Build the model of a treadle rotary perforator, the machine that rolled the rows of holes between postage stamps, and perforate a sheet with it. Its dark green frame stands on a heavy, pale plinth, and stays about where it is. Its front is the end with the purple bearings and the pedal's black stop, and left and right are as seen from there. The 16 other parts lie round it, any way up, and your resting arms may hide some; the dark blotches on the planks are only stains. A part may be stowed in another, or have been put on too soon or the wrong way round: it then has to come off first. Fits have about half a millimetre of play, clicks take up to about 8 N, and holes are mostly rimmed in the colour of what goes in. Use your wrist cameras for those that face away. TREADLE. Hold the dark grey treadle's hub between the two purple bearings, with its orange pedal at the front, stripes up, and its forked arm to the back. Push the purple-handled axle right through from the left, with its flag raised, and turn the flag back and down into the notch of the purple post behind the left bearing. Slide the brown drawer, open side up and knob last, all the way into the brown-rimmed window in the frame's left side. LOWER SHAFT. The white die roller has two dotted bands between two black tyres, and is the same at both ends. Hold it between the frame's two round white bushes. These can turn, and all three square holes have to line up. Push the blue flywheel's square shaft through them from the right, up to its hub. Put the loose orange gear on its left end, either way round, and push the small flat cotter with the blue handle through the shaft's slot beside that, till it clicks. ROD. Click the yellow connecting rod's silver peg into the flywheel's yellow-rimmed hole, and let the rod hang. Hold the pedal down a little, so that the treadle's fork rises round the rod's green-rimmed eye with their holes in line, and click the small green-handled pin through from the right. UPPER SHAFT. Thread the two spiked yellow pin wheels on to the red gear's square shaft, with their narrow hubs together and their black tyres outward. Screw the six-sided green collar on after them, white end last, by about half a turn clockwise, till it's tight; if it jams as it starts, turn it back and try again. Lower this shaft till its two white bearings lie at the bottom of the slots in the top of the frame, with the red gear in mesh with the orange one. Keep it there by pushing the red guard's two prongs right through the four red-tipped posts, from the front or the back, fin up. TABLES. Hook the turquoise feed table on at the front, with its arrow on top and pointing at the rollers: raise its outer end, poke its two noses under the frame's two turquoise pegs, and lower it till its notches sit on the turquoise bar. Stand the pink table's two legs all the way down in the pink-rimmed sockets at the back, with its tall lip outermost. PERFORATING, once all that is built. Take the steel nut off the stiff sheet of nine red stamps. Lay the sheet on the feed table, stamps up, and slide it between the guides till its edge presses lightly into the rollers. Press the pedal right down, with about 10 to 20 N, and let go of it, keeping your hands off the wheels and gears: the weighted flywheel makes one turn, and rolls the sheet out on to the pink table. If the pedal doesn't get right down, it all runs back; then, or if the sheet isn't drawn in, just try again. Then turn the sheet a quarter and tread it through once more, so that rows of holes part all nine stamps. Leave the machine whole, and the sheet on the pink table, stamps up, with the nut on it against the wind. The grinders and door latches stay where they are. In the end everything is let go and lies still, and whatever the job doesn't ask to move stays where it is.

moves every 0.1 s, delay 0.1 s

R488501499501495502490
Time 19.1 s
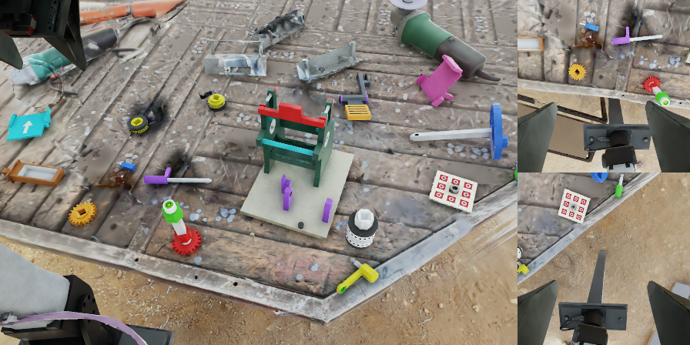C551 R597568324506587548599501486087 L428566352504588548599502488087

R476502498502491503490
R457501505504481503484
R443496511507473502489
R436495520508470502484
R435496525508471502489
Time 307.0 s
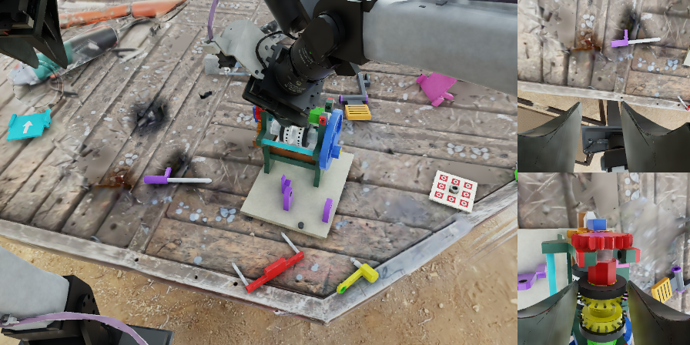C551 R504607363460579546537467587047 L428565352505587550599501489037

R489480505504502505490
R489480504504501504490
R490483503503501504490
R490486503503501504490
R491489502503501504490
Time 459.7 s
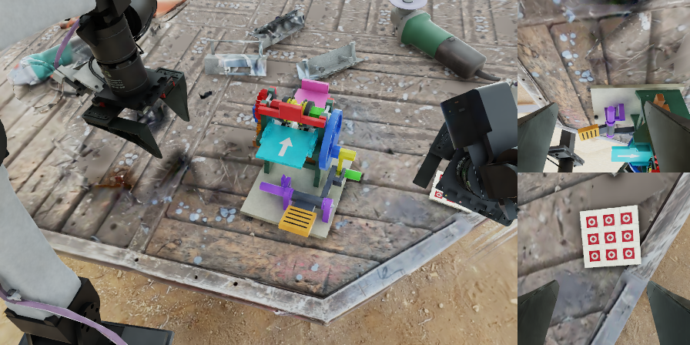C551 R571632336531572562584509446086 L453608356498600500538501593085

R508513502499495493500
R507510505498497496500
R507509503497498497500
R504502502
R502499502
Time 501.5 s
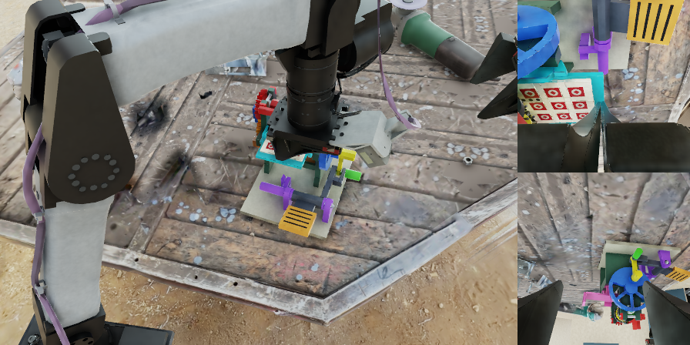C551 R577602358474596505478499402078 L503608339502600501462502407000

hold
L500500500
L501499501
hold
L501499502
L501499502
L502499502
L502499502
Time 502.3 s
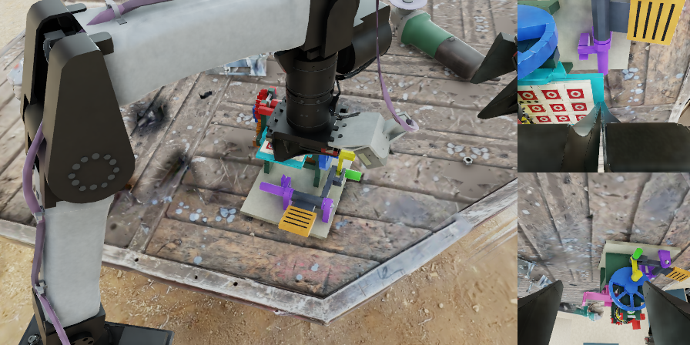C551 R577602358474596505478499402078 L502609339502600501462502407000

L503499502
L503499503
L503499503
L502500503
L502500502
L502499502
L502499502
L502499503
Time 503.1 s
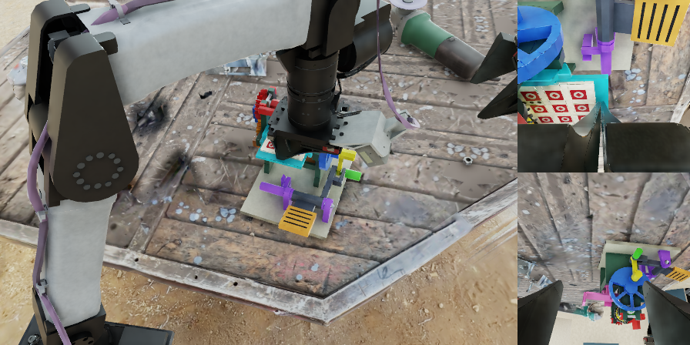C551 R577602358474596505478499402078 L503609340502600501462502407000

L501500502
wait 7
L501500499
hold
L500499499
L500499498
L500499498
L500499498
L500496492501502499500
L499493486501503498500
L495490480500500499500
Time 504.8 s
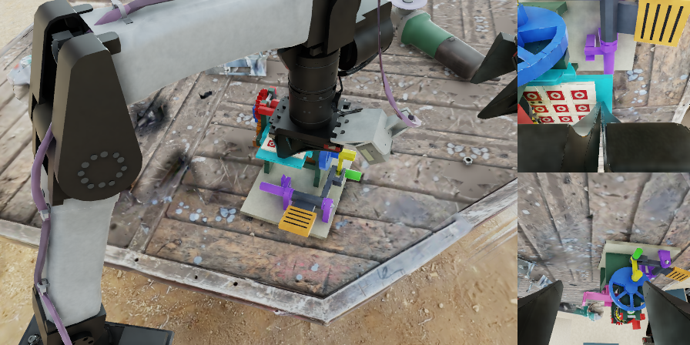C551 R577602358474596505478499402078 L503609341502600501462502407000

L491485475500498499500
L500479468500491494500
L509474463500484489500
L514488465500477488500
L515505470501472489500
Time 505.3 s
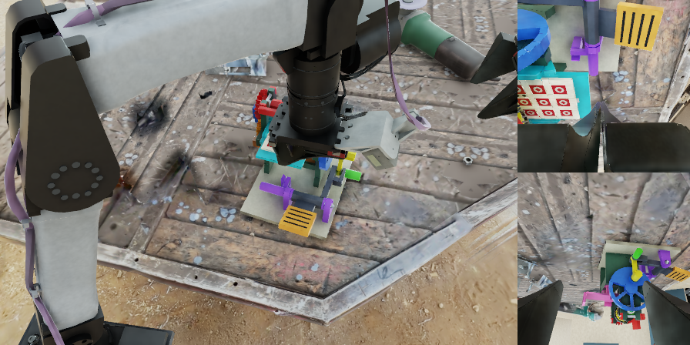C551 R577602358474596505478499402078 L505605333507600503468505405000

L511529471499472492500
L507543469497474493500
L500536472497480495500
L497523477497485496500
L498505484498490496500
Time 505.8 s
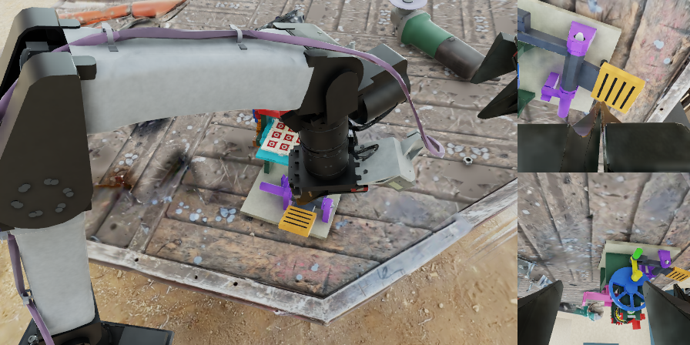C551 R577602358474596505478499402078 L510620326515599506496507400000

L499495488499494496500
L499492490500496496500
L499492491500498496500
L499492491500499497500
L499492491500499497500
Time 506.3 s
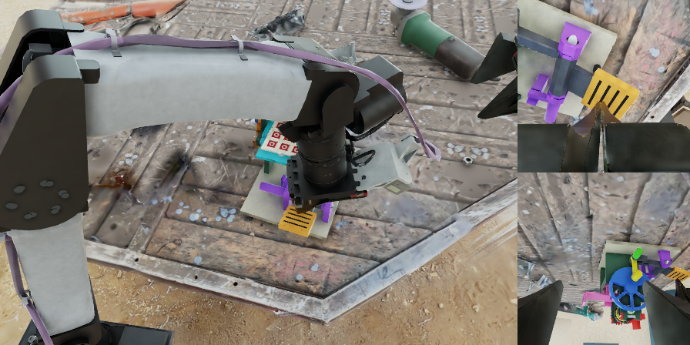C551 R577602358474596505478499402078 L510622325516599506502506400000

L500493493
L500496495
L499500498
L499502499
hold
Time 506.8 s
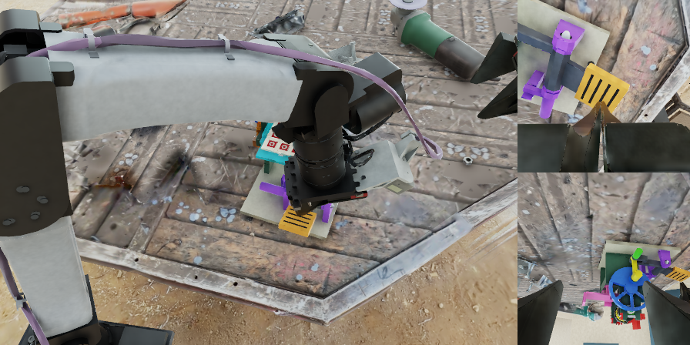C551 R577602358474596505478499402078 L510620323518598507504506400000

hold
hold
L500509500500500502500
L499518500499500504500
L497524498498500505500
L495529498497500505500
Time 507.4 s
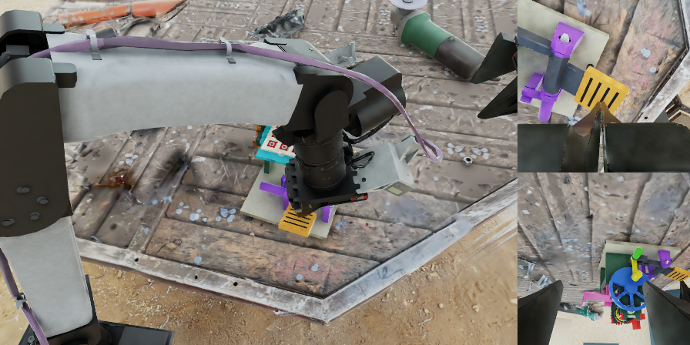C551 R577602358474596505478499402078 L510621322519598507503506400000

L492535496496500507500
L490538493495500508500
L488541492495500509500
L485548491494500511500
L484548491494500511500
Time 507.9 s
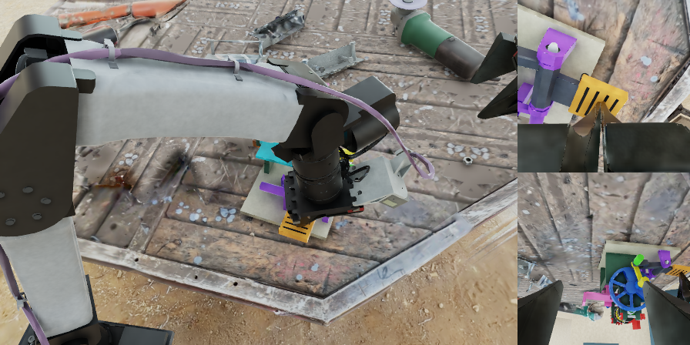C551 R577602358474596505478499402078 L510628322518598506503506400000

L482549491493500512500
L482546490493500512500
L481545490492500513500
L482535490493500511500
L484525490494500508500
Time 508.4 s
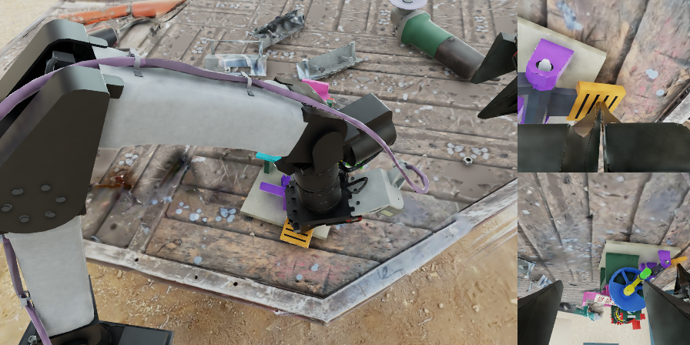C551 R577602358474596505478499402078 L510633322518598507503506400000

L484525490494500509500
L484526490493500509500
L484526490493500509500
L484526490493500509500
L484526490493500509500
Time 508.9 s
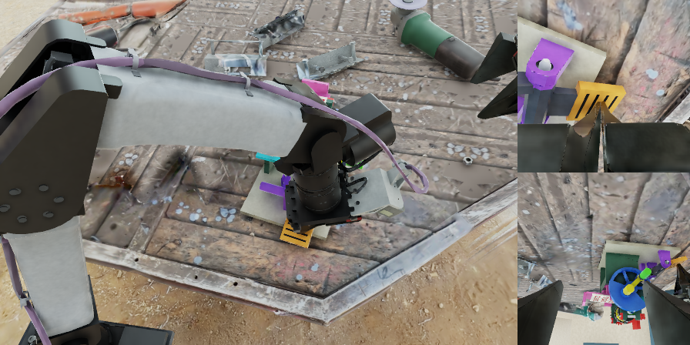C551 R577602358474596505478499402078 L510633322518598507503507400000

L484526490493500509500
L484526490493500509500
L484526490493500509500
L489515493494500507500
L494504496495500505500
L497488501499500504500
L500473507502500502500
L505460511505499499500
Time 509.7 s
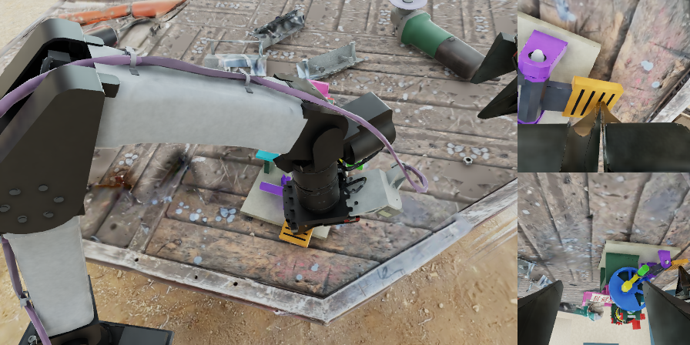C551 R577602358474596505478499402078 L508631321515599505503504400000

L509452514507499496500
L509458514507499495500
L508467512506500496500
L503485506502500498500
L500498501499500499500
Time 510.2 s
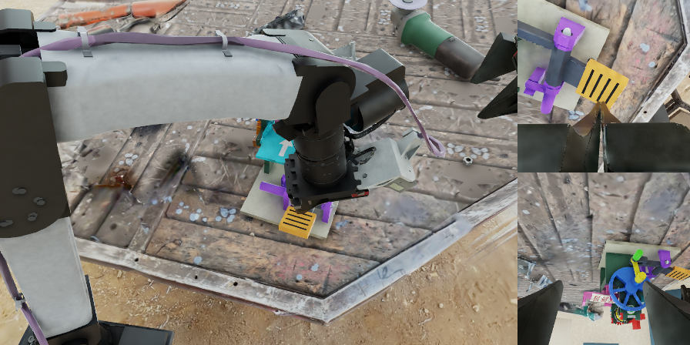C551 R577602358474596505478499402078 L510618322518598508503507400000

hold
hold
hold
hold
hold
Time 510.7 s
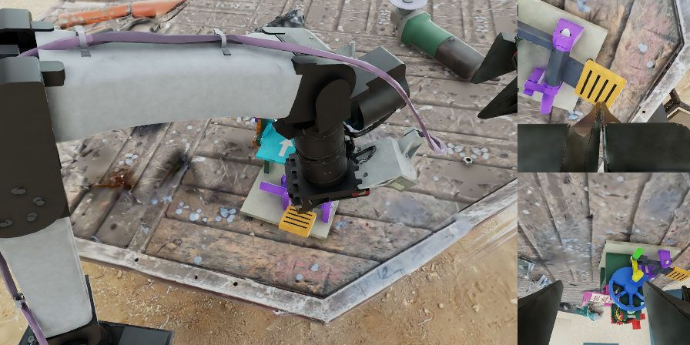C551 R577602358474596505478499402078 L510618322518598507503506400000

hold
hold
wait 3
L491492509503500501516
L482485516506500502516
L478460526511499498529
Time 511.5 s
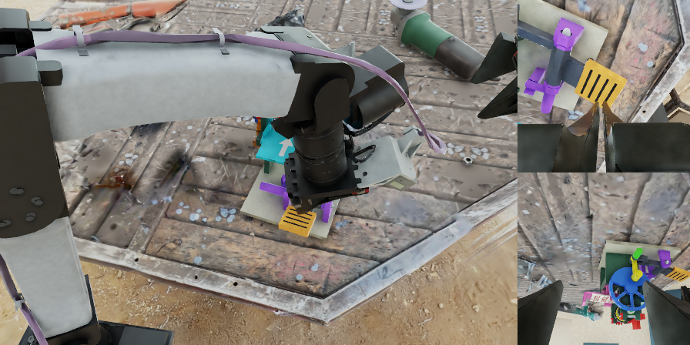C551 R577602358474596505478499402078 L509617323519598507503506400009

L478440532515498494517
L481429537517496490526
L485423541517495488517
L493436541510491489526
L502449541503488489517
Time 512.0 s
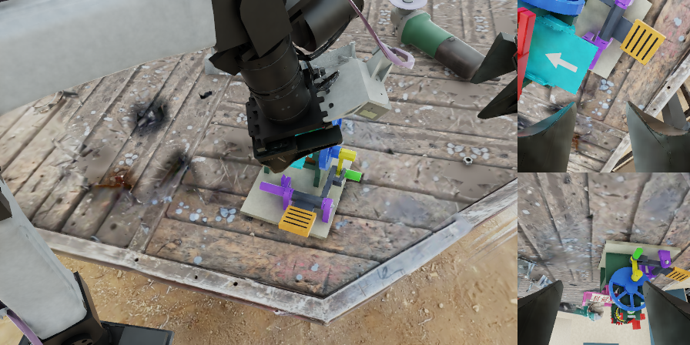C551 R577602358474596505478499402078 L501593334529593523511520403052

L515453535499486485525
L526456529495486481516
L534471530490481481515
L537483535487476481507
L537507543486469484500
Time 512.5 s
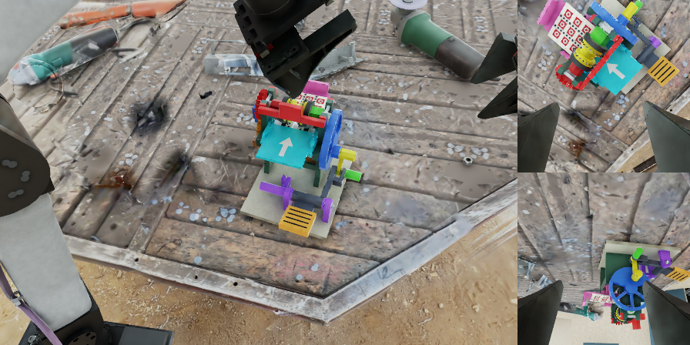C551 R577602358474596505478499402078 L506570348545583532534517408084

L535522548487464486500
L525531543489460489500
L513535537492458491500
L502545530495458495500
L494556525497459499500
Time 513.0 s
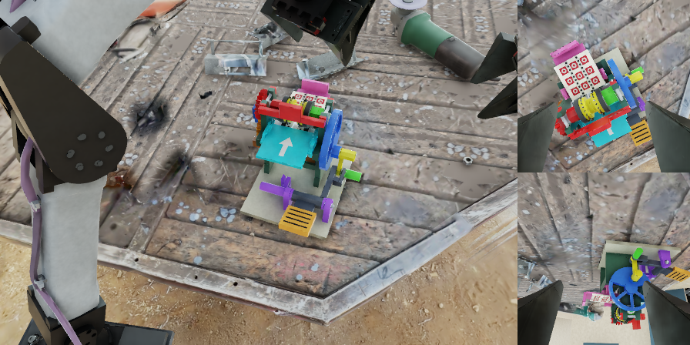C551 R577602358474596505478499402078 L519577365545578543570499429086

L485546523500464501500
L480531524503470501500
L487527521502479503500
L492530519500487504500
L496526516499491504500
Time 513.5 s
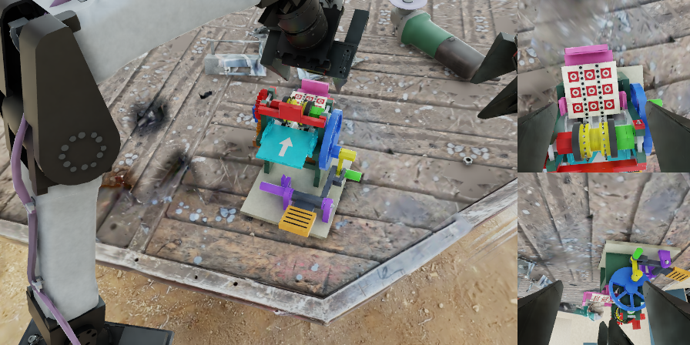C551 R577602358474596505478499402078 L516595373528579555590499457086

L497529513498494505500
L497528510497495505500
L497523508498496504500
L497520507498496504500
L497520507498496504500
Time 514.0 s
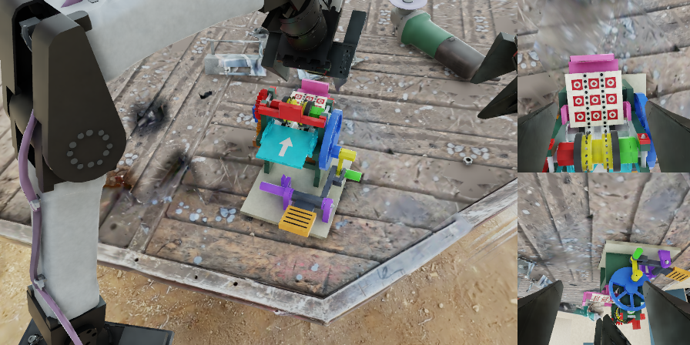C551 R577602358474596505478499402078 L516597375526578556591499459086

L497519506498496504500
L497519506498496504500
L497516506499497504500
L497510504499498502500
L499503502
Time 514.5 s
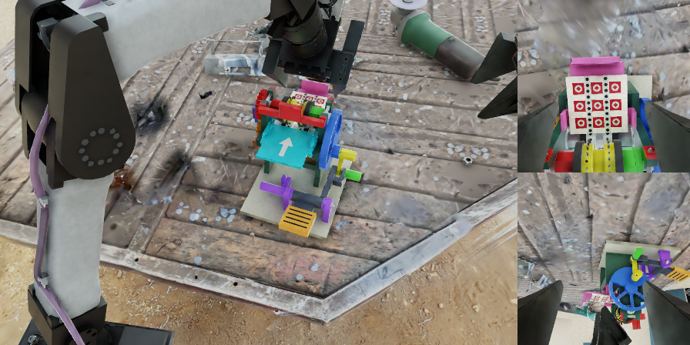C551 R577602358474596505478499402078 L516602376522580555592501462086

hold
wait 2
L501501500
L501502501
L500505501
L500508502500500501500
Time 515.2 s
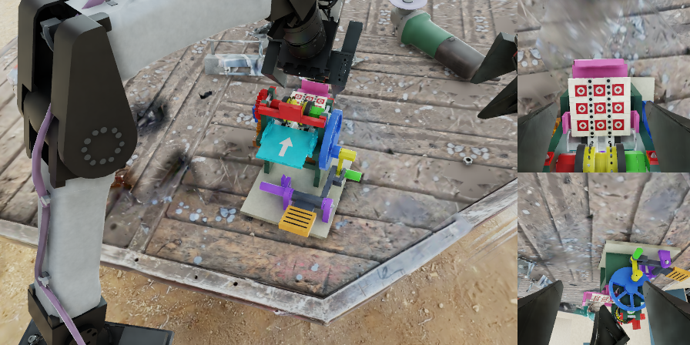C551 R577602358474596505478499402078 L515602377522580556593501463086

L499510501
L499511502
L499512503
L499512503
L499512503
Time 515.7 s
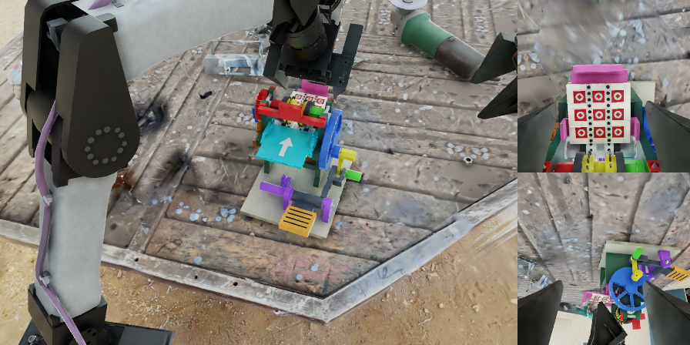C551 R577602358474596505478499402078 L516604378521580557593501463086

L500512503
L500511502
L499510502
L499510502
L500506503499500500500
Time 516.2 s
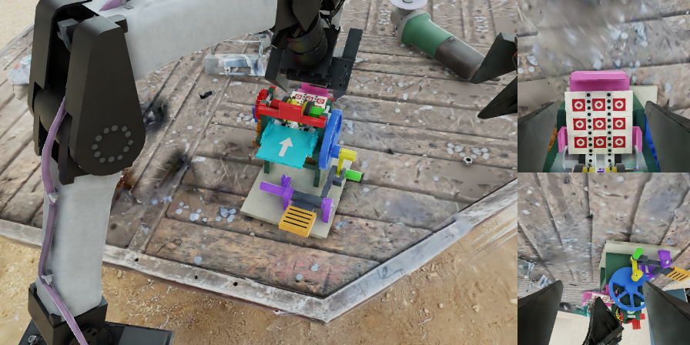C551 R577602358474596505478499402078 L516607380521580557593501464086

L501502503500500500500
L503498503
L504493504502501498500
L505489505503501497500
L505488505503501497500
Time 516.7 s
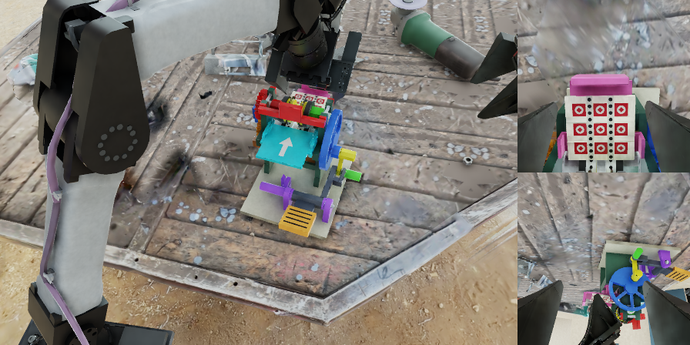C551 R577602358474596505478499402078 L516608380521580556593501464086

L503492503502501498500
L502495501501501499500
L500497500500501500500
L499500499
L498503498499501501500
L498504497
L498503498
L498503498
L498502498
L498503498
L498503498
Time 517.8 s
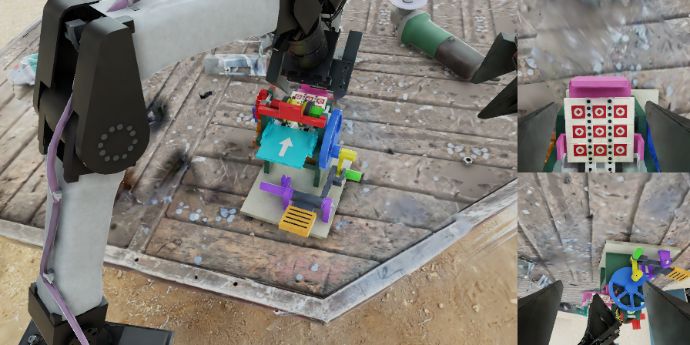C551 R577602358474596505478499402078 L517609381521580557593501464086

L499501499
hold
hold
L500499499500500500474
L500499499500500500474
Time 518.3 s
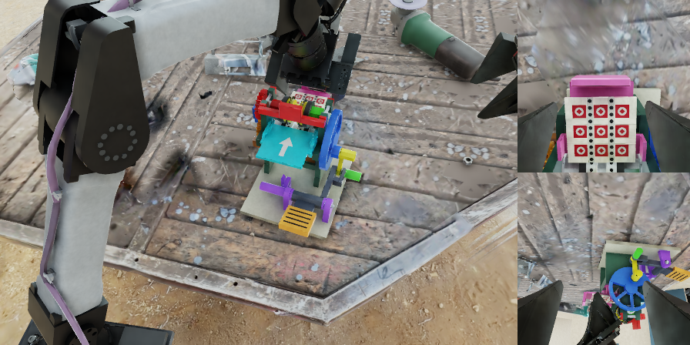C551 R577602358474596505478499402078 L516609380520580556593502464081

L500499499500500500485
L500499499500500500492
L501499499500500500492
L500499499500500500492
L502493502501500499490
L504486504
L505485506
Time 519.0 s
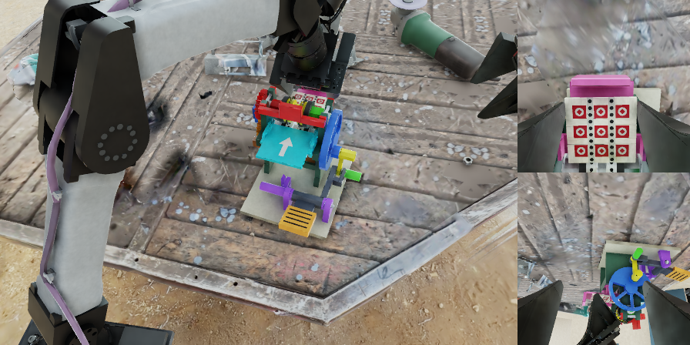C551 R577602358474596505478499402078 L516609380520581556593502464069

L507486510503500497490
L509487509501501497490
L510486506499502497490
L510478509500503497490
L510473512502504497490
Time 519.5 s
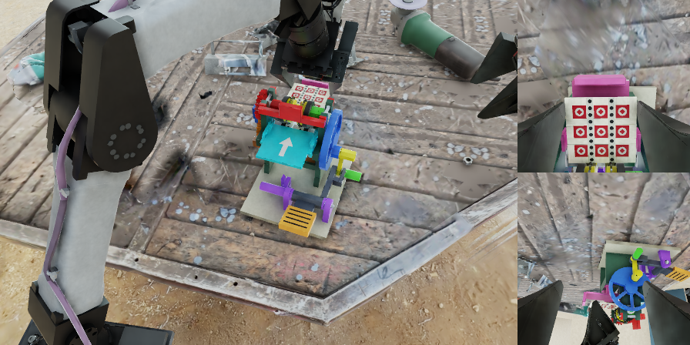C551 R577602358474596505478499402078 L517604381520581555593501464069

L508473517502503497490
L507474521503502497490
L492476526502500495490
L477479529501499495490
L455464529501497492490
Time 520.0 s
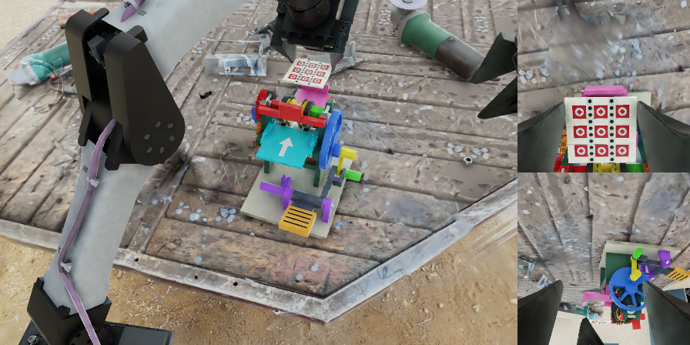C551 R577602358474596505478499402078 L516595387523581555593499463069

L442448527503495489490
L435458516499491489490
L434466505497488490490
L437475491496483491490
L440486484496478493490
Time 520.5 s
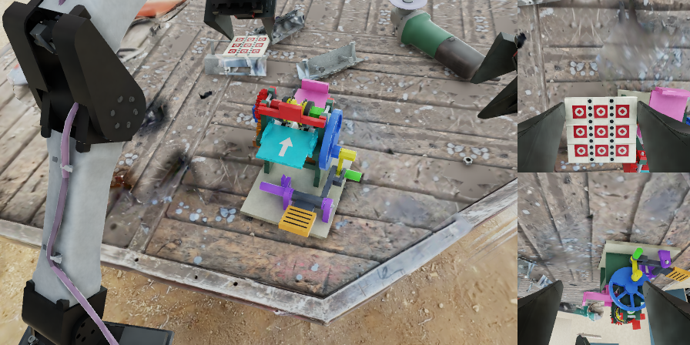C551 R577602358474596505478499402078 L488588397519583553597492479069

L450501478495471495490
L457512472494466496490
L469522470494463498490
L475527472496460500490
L478538480497456504490
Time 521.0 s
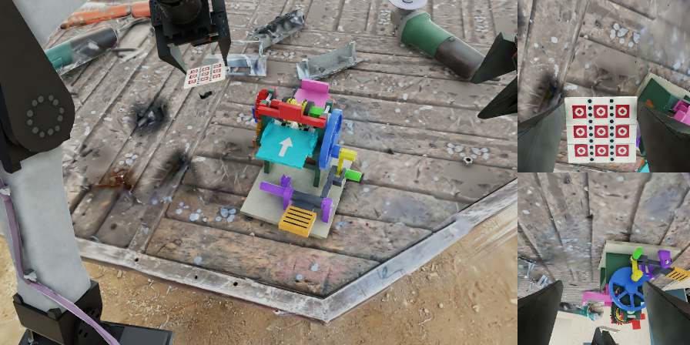C551 R577602358474596505478499402078 L468597386501589545598491516069

L478547486497453507490
L479546492501452510490
L480545495504452512490
L478542508509452513490
L476537520514452514490
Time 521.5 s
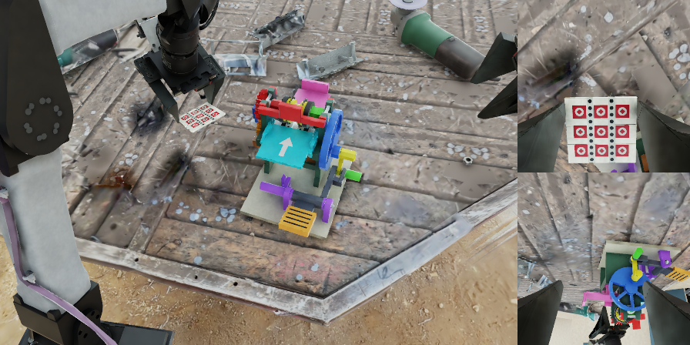C551 R577602358474596505478499402078 L459616380469590531575504566069

L478540519515459514490
L482542515515467514490
L489532511512479510490
L494526507509487507490
L498516504506494504490
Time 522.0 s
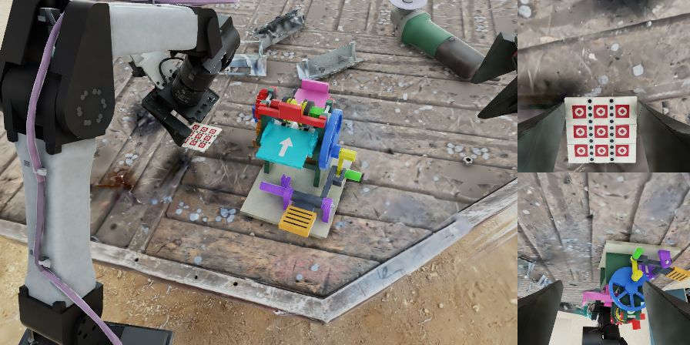C551 R577602358474596505478499402078 L451632384445581521541504591069

L500510502504497504490
L501506501502498503490
L501505501502499503490
L502505501501499503490
L502505501501500503490
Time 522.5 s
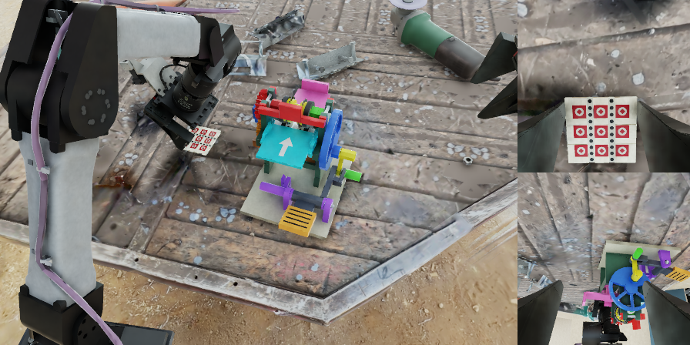C551 R577602358474596505478499402078 L450635384443579522537501593069

L502504501501500503490
L502502501
hold
hold
hold
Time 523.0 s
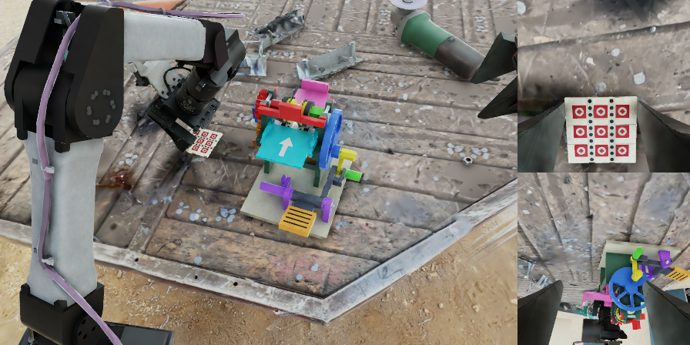C551 R577602358474596505478499402078 L451636384441578522537502593069

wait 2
L501500501
L501501501
L501503501
L501505501
L501507500
L500508499
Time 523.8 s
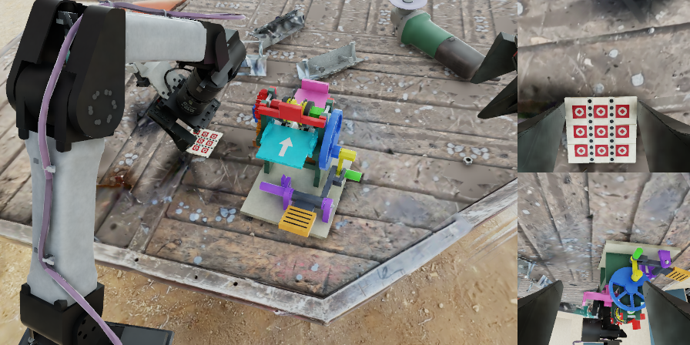C551 R577601358474596505478499402078 L451637385441577522537501593069

L500508498
L499508496
L499507495
L499505495
L499505495
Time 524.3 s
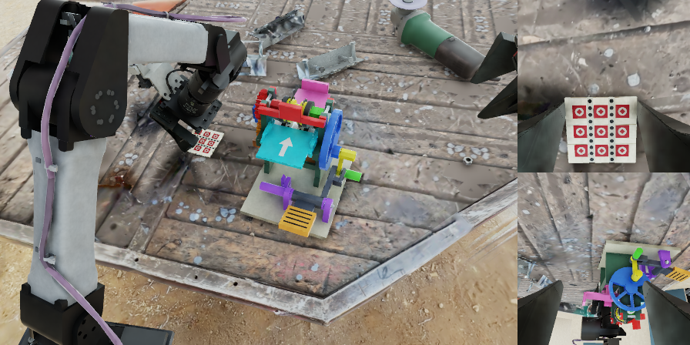C551 R577601358474596505478499402078 L451638386441577523537500593069

L498505495
L498505496
L500500500500500500490
hold
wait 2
L500500500500500500518
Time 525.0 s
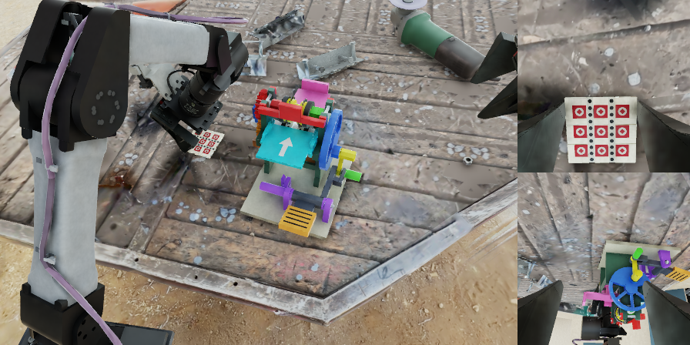C551 R577601358474596505478499402078 L452638385440577524537500593069

L500500500500500500518
L500500500500500500513
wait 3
L504485504503500498500
L508469508506500497500
L517462505506500495500
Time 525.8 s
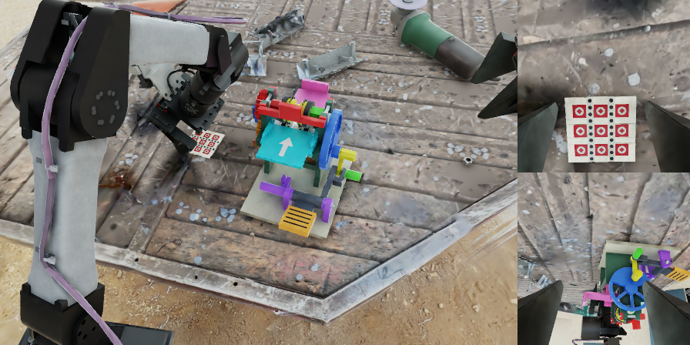C551 R577601358474596505478499402078 L451638385440577523537501593086

L525457503505501492500
L523457501502508491500
L515457501498513490500
L504464498493522491500
L498471496490530491500
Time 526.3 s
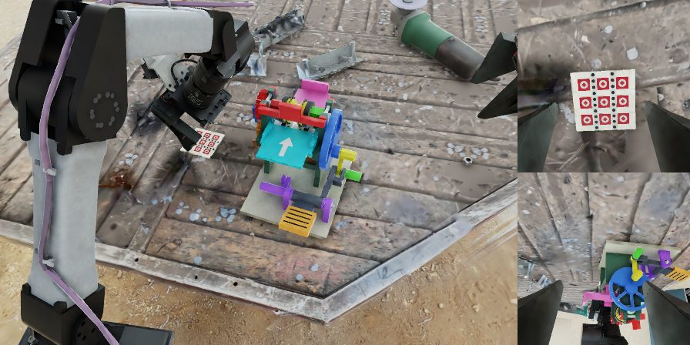C551 R577601358474596505478499402078 L457631383446581523544504590086

L494476494489537491500
L493480489488543492500
L497481489489547492500
L500480489492549493500
L500480490496551493500
